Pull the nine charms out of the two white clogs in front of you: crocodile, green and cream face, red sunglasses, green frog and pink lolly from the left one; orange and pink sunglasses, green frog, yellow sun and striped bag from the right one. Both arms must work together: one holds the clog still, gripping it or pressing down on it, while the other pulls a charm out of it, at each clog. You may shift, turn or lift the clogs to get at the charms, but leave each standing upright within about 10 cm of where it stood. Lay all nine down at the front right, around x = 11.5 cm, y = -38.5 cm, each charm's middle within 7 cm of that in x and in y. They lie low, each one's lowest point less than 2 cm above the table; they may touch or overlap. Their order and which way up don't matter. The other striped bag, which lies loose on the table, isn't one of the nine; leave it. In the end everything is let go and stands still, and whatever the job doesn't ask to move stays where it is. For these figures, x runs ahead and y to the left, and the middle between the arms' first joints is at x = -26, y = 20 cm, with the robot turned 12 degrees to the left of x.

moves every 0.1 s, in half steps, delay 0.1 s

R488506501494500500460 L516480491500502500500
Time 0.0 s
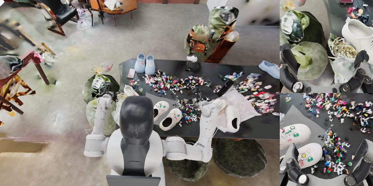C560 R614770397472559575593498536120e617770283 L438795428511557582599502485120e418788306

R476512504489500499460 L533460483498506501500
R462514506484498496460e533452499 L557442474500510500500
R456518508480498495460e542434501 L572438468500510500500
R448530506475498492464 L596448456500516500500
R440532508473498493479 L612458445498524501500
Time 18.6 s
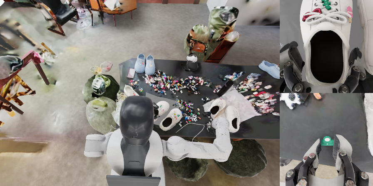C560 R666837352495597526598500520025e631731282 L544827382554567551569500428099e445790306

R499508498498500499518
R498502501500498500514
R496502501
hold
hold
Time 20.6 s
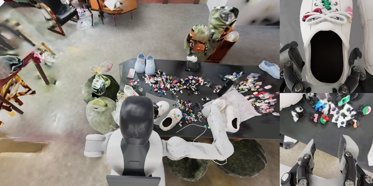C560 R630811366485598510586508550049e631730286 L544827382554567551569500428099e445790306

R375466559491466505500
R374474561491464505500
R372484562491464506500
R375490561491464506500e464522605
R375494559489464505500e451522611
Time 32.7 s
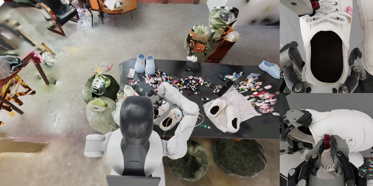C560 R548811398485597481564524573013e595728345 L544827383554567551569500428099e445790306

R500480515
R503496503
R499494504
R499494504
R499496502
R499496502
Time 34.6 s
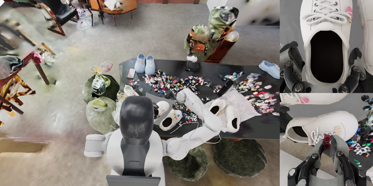C560 R589805381486599497579513559013e623721313 L544827383554567551569500428099e445790306

R619502441510520499490
R621502442510522497490
R619510441510520499490
R619518443510520499490
R620528445510522499490
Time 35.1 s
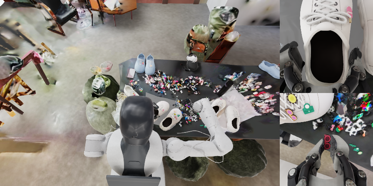C560 R623807365488599509589506545013e631730284 L544827383554567551569500428099e445790306

R618534447510520499490
R615544444508520498490e494504448
R615552444508520498490e496492464
R615562436503518497490
R613564436503518497490
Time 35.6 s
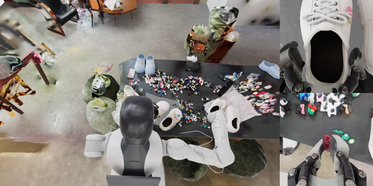C560 R650816355491598520595502532012e630733271 L544827383554567551569500428099e445790306

R596564447506518498490
R583566453504516499490
R559564464499508498490
R540560473
R522548482
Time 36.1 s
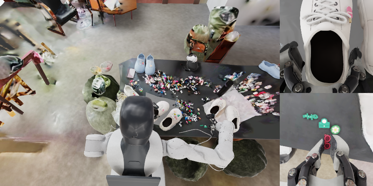C560 R671833345495596527598499521012e630733274 L544827383554567551569500428099e445790306

R514538484
R504520493496500501518
R500508494496500499518
R501504496499500498514
hold
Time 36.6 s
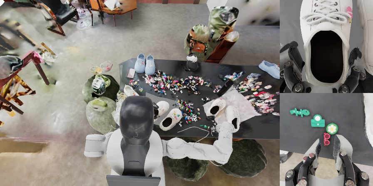C560 R673837343496597525598499520028e631732279 L544827383554567551569500428099e445790306

R501502496
hold
hold
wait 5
R491474505
R481448507
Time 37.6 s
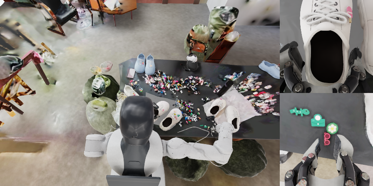C560 R672836342496597523598499521029e631733276 L544827383554567551569500428099e445790306

R460426527505496503514
R441418535507492504514
R415420546510488508509
R395428549511486510500
R384434552509484510500
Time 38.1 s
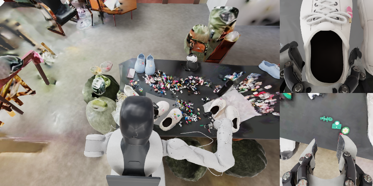C560 R655819349490596526596503528044e629733266 L544827383554567551569500428099e445790306

R381438551509484510500e500486492
R377446550509482510500e502482501
R375460542506482509500
R369470546506480509500
R368476548509478510500
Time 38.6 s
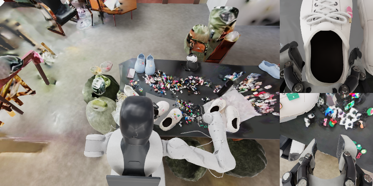C560 R626807360478593530591508540044e629732265 L544827383554567551569500428099e445790306

R367484550509480510500
R366492549507480511500
R364496547508478512500
R365498547507480511500
R372508541506480509500
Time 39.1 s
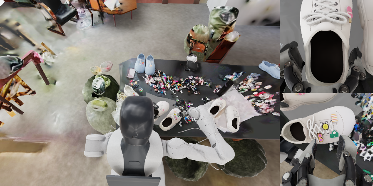C560 R589805374463587532582514556044e631731280 L544827383554567551569500428099e445790306

R378514539507480511500
R404532530503486505500
R424544525501494502500
R449546518e489520551
R464540512e490524538
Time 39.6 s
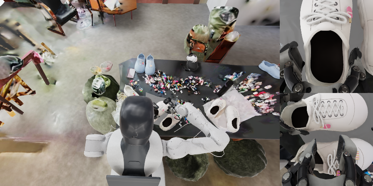C560 R566812383456584532575515564044e630731296 L544827383554567551569500428099e445790306

R483526505
R494510500
hold
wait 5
R493510504
R486522510
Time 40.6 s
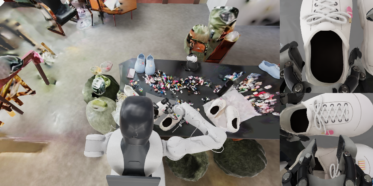C560 R564815383456584532575515564044e629733300 L544827383554567551569500428099e445790306

R486528508
R489526505
R490520503
R492516502
R496508501500500500460
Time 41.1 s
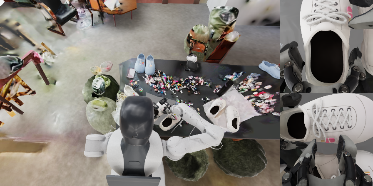C560 R561821386456584532575515564044e627735304 L544827383554567551569500428099e445790306

R500504500500500500460
R502504499500500500470
R499504496498500501475
R499502496498500501475
R499502496498500501475
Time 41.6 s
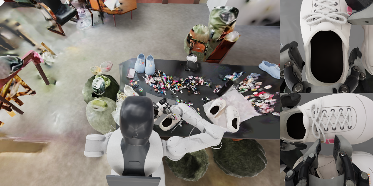C560 R561821386456584532575515564026e627735304 L544827383554567552570500428099e445790306

R506494492
R511484489
R525458479
R536438474
R527452491
R509480502
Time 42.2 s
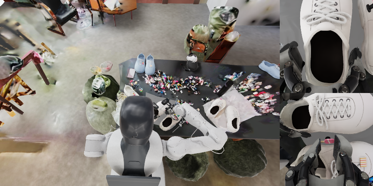C560 R566813381456584531575516564026e629733298 L544827383554567552569500428099e445790306

R501494504
R503494503
R503496503
hold
hold
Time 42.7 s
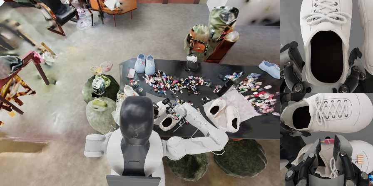C560 R566812381456584531575516564026e630732294 L544827383554567552569500428099e445790306

hold
R519484493499502498490
R538468486
R561462481499508496490 L502500499500500500522
R578466475496512493490 L502500499500500500522
R598480465495516491490 L502500499500502500518
R612492462495518491490 L506490498
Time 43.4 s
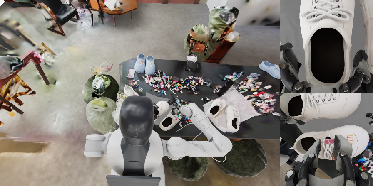C560 R583805375462587532580514558026e631730283 L543828383553568551570500428119e445790306

R623502457493518489490 L504474499
R625504458493520489490 L501460498
R625514458492522488490 L498444499
R625520456492520488490e494480462 L496434499
R622532455491518490490e495478474 L502420493
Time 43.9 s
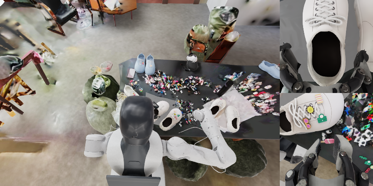C560 R615807364476592531590509543026e630729269 L543819381554568550569500427119e445790308

R623542450491518490490 L509412487
R617552452491518490490 L540434471501510498500
R616556452492516492490 L564462454500522500500
R612560453492516492490 L574486445499526502500
R608560454491516490490 L575494447499524502500
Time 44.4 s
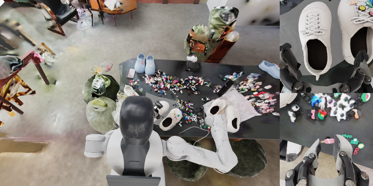C560 R642817354487595529595504530026e630726267 L551806374558568545562500422119e449788310

R589562461492514492490 L574500445499524502500
R576564467492512494490 L575500447499522502500
R551562476495506497490 L566502453499522502500e530480527
R536560480 L559504457499522502500e523478531
R519548487 L539512475503512503500
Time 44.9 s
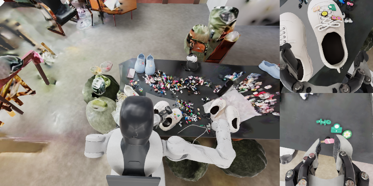C560 R663833347494596526598500521026e631728273 L570807360564571530544499410119e458785314

R511538489 L530518480502506501500
R503520495498498499519 L514514490
R501508496498498499519 L505504495e498496509
R499504498500500500515 Le496498509
R498504499
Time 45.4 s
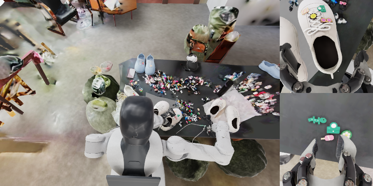C560 R664837346495597525598500521043e631729277 L574810357564571529541500409119e460783316

R497504497
R498502499
R499502498
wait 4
R491476505 L502514501
R484452509 L503530503
R468432527499496502488 L503550503
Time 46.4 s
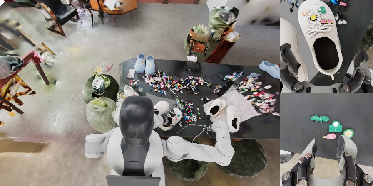C560 R662834345495597524598500521044e631729276 L574811358565570530541500409119e460783316

R452428536497490503488 L503560503
R425432553493480504493 L502562501e496498507
R410440559487476506500 L502558501e496496509
R395446572488472508500 L502546506
R393450572488472508500 L501536504
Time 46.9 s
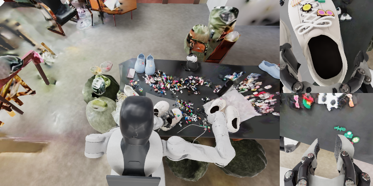C560 R643819356487599511593508536033e631729280 L576825359565570530541500409119e460783316

R391458573486470508500 L502518499498502501460
R390462575486470508500 L499508498498502501460
R392470575486470508500 L500502500500500500460
R392476575484470509500 L498502501500498500460
R398488569484470509500 L498502501500498500460e494494516
